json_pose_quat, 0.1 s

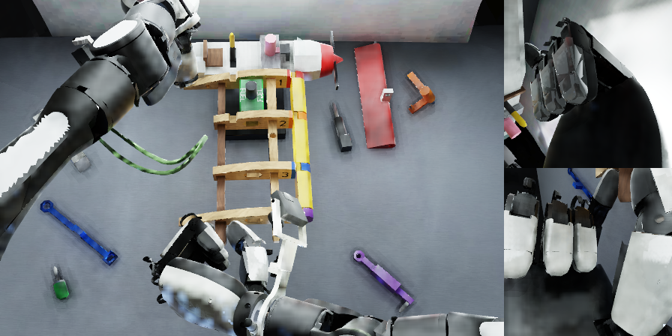R 395 91 100, 60 0 -80, 0 -100 -1, 12, tips 38 91 68, 40 54 73, 25 72 4, 40 72 -9, 54 69 -26. L 645 150 111, 2 -50 -87, 100 2 1, 45, tips 28 -104 71, 31 -35 73, 17 -69 6, 31 -69 -8, 46 -70 -20. Camera 169 52 745, 44 0 -90, 0 -100 0
{"right": {"position": [0.395, 0.091, 0.100], "rotation": [0.002, -0.949, 0.001, -0.314], "gripper": 0.012, "thumb": [0.038, 0.091, 0.068], "index": [0.040, 0.054, 0.073], "middle": [0.025, 0.072, 0.004], "ring": [0.040, 0.072, -0.009], "little": [0.054, 0.069, -0.026]}, "left": {"position": [0.645, 0.150, 0.111], "rotation": [0.188, 0.679, 0.687, -0.179], "gripper": 0.045, "thumb": [0.028, -0.104, 0.071], "index": [0.031, -0.035, 0.073], "middle": [0.017, -0.069, 0.006], "ring": [0.031, -0.069, -0.008], "little": [0.046, -0.070, -0.020]}}

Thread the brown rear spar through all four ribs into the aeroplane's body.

{"right": {"position": [0.393, 0.099, 0.103], "rotation": [0.007, -0.947, -0.003, -0.320], "gripper": 0.000, "thumb": [0.038, 0.091, 0.067], "index": [0.040, 0.053, 0.073]}, "left": {"position": [0.644, 0.152, 0.111], "rotation": [0.188, 0.674, 0.691, -0.180], "gripper": 0.031}}
